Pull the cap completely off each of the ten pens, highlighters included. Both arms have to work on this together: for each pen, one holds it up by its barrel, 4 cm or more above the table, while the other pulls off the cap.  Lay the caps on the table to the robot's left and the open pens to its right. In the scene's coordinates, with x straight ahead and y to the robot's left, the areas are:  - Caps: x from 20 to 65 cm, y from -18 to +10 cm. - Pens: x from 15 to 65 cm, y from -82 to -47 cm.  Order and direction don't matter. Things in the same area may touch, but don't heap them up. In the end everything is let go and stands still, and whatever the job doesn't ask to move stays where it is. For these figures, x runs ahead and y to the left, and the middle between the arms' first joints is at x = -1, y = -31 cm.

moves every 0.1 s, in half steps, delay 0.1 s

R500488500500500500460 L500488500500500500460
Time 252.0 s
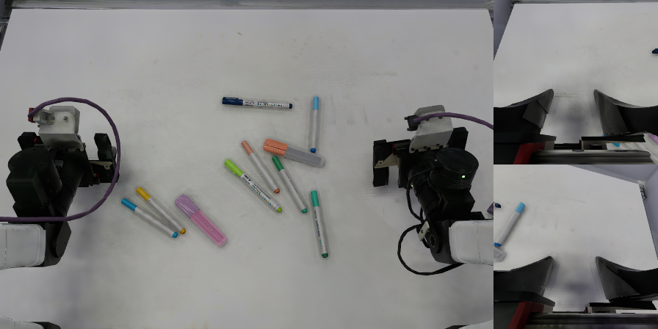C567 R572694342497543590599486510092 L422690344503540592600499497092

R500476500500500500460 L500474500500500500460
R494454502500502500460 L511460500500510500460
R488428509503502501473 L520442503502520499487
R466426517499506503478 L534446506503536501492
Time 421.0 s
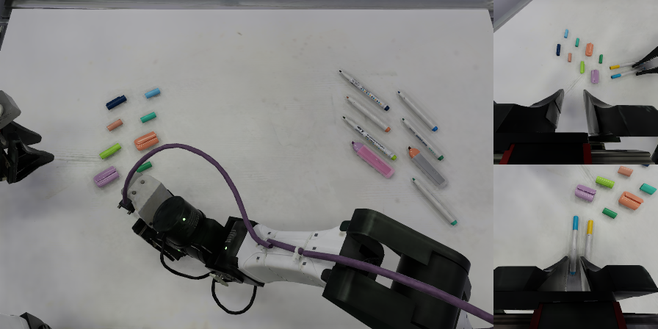C567 R457699306433560543554500584022 L409677339569550553562499421046

R506508498
R506508498
R506506498
R504506499
R504506499
R506506498
R504506499
R504506499
R504506499497500499479
R504506499497500499479
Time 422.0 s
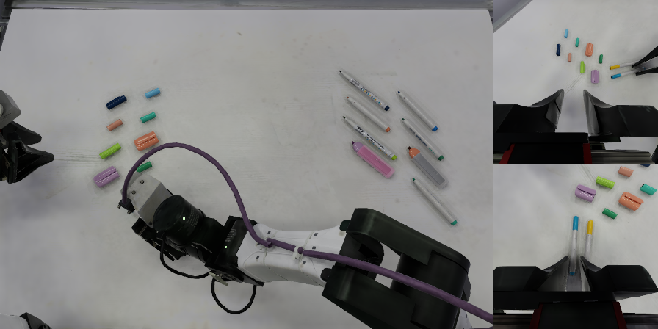C567 R457699307433560543554500584022 L409677339569550553562499421046

R503506497497500499487
R502506495497500499490
R502506495499500498490
R503506497499500498490
R503492497 L513498499500502500500
R502478495 L525498499500506500500
R502450495 L553498499500512500500
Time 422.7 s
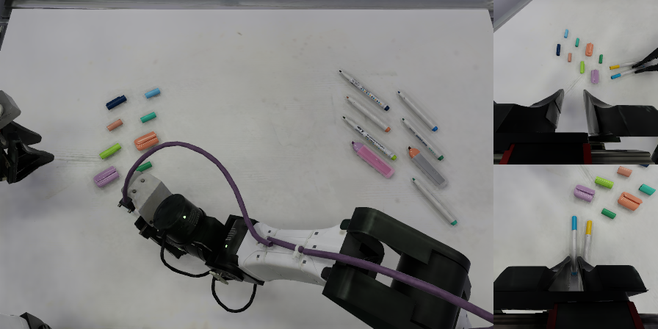C567 R457699307433561543554499584011 L409677339569550553562498421046

R502422495 L576498497500518500500
R505398496 L594498494500522500500
R502376499 L592492495505522502500
R512376515504492511490 L587486499508522503500
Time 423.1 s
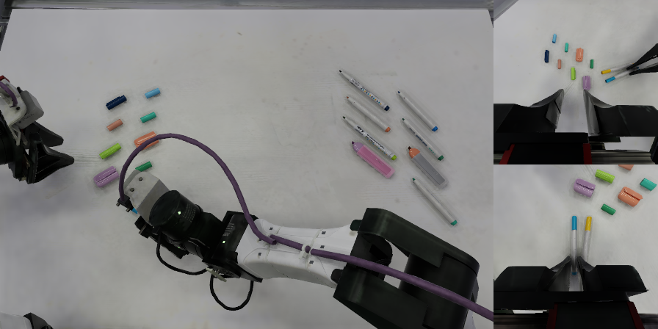C567 R460696306438567541554499584011 L420678338574550545554494416046

R522382530506486517490 L585486500508520503500
R542404544507478519490 L586488501508520503500
R557424549508472516490 L587490499508520503500
R565446542509466514490 L586490501508520503500
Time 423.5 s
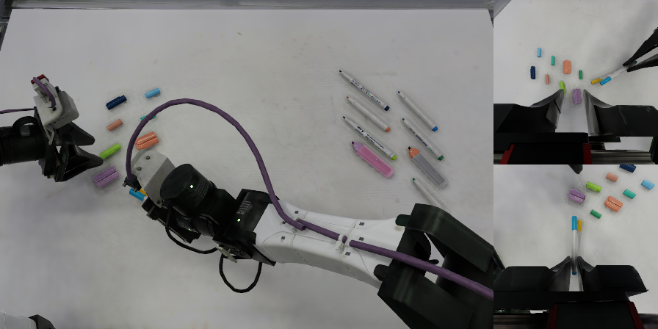C567 R466687311436567538551501586011 L434678337579550536544494410046

R562450534509460514490 L584488502510520503500
R559446531510458515490 L585488504510520503500
R557442532513456517490 L586490501509520501500
R557440532513456517490 L587490503507520502500
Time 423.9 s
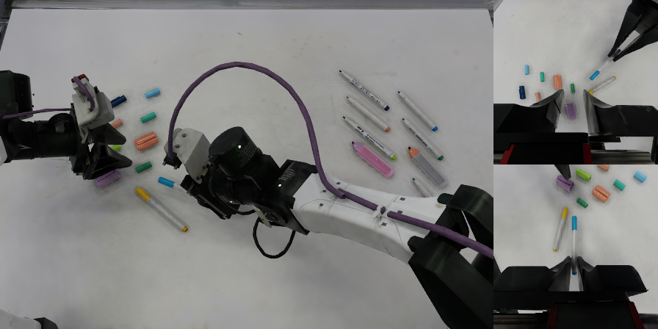C567 R479687318432568528541504591011 L447677336583550526533495406046

R558444529515454516490 L587490503507520502500
R559448527514454514490 L586492508507520502500
R558446529514454514490 L586492512509520501500
R557442532515454516490 L588490518509520501500
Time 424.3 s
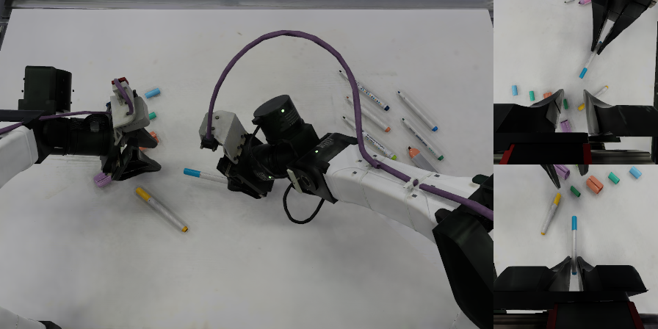C567 R492687324428567516527506596011 L461677334585550516521494402046

R553438538515456518490 L588488518511520500500
R554446539515460516490 L590488517510520498500
R556460534511464513490 L589488515510520498500
R545472523509468512490 L587490514510518498500
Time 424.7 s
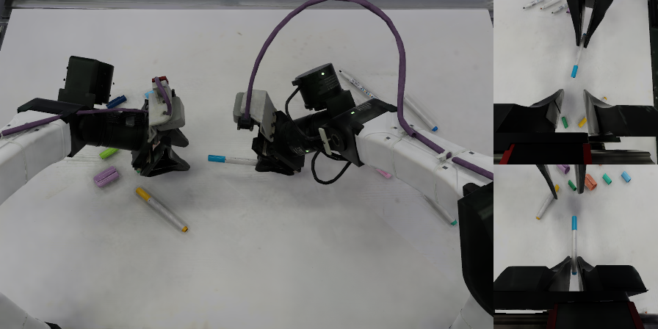C567 R503682332424565508514505599011 L474677334586550506510494401046

R533472513509474512490 L580490514510516498500
R515470505509478512490 L564490516510512498500
R498468501511482511490 L553494516510506498500
R489466504511486511490 L545496517508502499500
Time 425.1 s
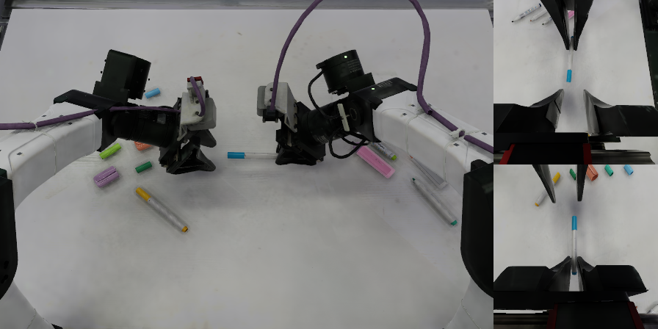C567 R511683334424565501506506600011 L485678334587550498501494400046

R487468505511490511490 L542498516510500498500
R486468508511492511490 L541496517510500498500
R486468508511494511490 L537494518510500498500
R485468510511494511490 L528492517510500498500
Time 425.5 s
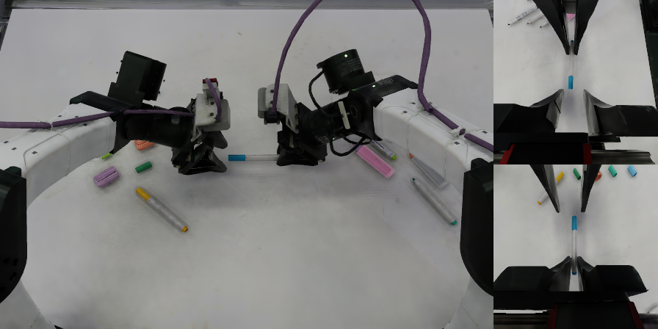C567 R511683334424564499503506600011 L489679333586551497500494400046

R486468509511496511490 L526492518510500498500
R489472511510496509490 L528492517511500496500
R492480507508498505490 L531492518511500496500
R497482508508500503490 L532492518511502496500
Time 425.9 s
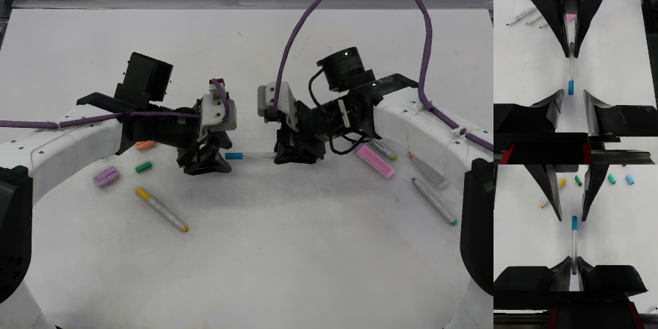C567 R510681334421562498500504600011 L492680334586551497501494400046

R498484507507500502490 L525492516510502498500
R500486504 L521490516510500498500
R499488503 L517486517512500498500
R501494502 L514486514511500496500
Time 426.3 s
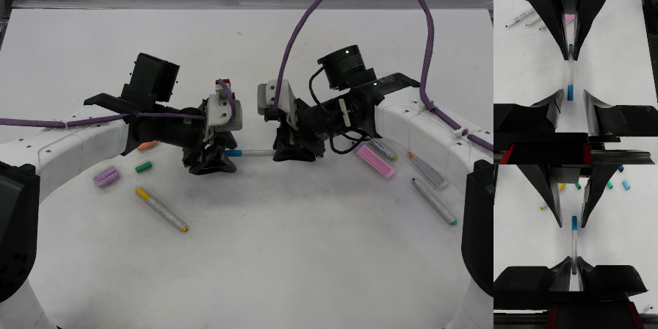C567 R509680334421561499500502600011 L493680334586551497500493400046

L514486514511502496500
L514486514511502496500
L512488510509502496500
L510490509507500497500
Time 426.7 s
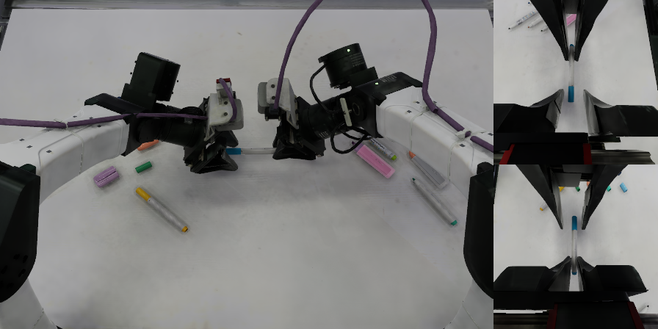C567 R509679335420561500500501600011 L494680335586550498500496400046

L505492507
L502496506
hold
hold
